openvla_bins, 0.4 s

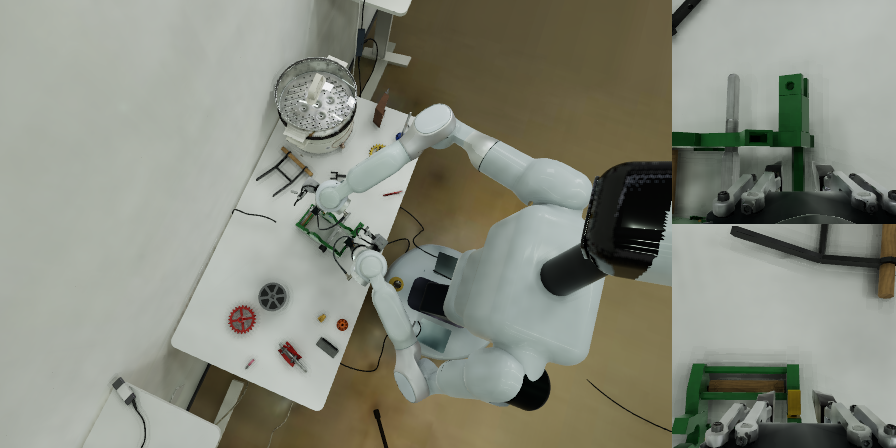R -72 -63 1332, -21 6 98, 62 -76 18, 35. L 50 62 1325, -17 -22 96, 73 63 27, 27. Camera 1336, 0 -23 -97

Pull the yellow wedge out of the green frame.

129 129 128 128 128 127 82 128 128 128 128 128 128 63
